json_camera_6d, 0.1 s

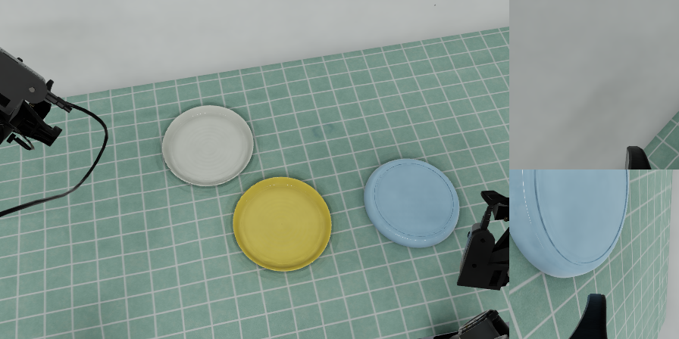R 373 81 735, -11 -52 85, 0 -86 -52, 78. L -303 -124 610, 6 -60 80, 74 56 37, 40. Camera 821, 0 -42 -91
{"right": {"position": [0.373, 0.081, 0.735], "rotation": [-0.994, 0.052, -0.094, 0.004, -0.855, -0.518], "gripper": 0.078}, "left": {"position": [-0.303, -0.124, 0.610], "rotation": [0.670, -0.566, -0.480, 0.739, 0.564, 0.367], "gripper": 0.040}}

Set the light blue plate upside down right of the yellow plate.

{"right": {"position": [0.372, 0.086, 0.738], "rotation": [-0.995, 0.065, -0.081, -0.016, -0.866, -0.500], "gripper": 0.080}, "left": {"position": [-0.304, -0.124, 0.610], "rotation": [0.671, -0.565, -0.480, 0.739, 0.564, 0.368], "gripper": 0.040}}
